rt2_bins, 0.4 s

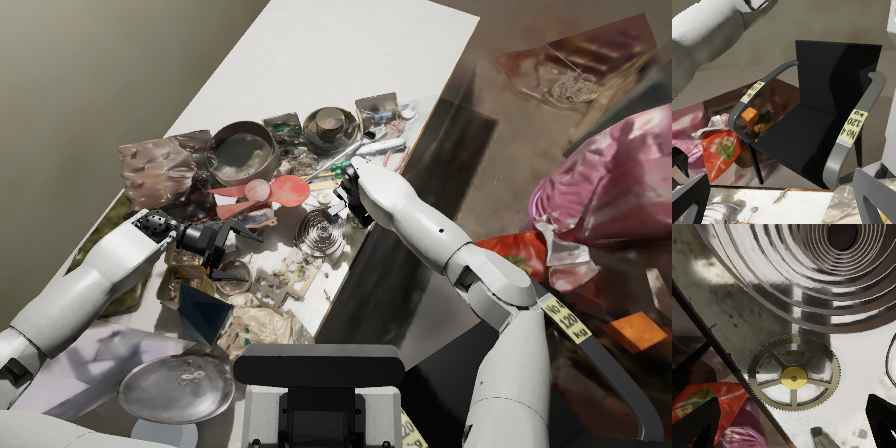R 680 -53 58, 0 -1 -100, 80 60 0, 90. L 448 182 283, -27 -94 -22, -94 31 -17, 89. Camera 54 -28 1281, 43 2 -90, 2 -100 -2

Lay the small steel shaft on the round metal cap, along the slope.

0 125 129 149 128 128 128 0 128 128 128 128 128 128 1
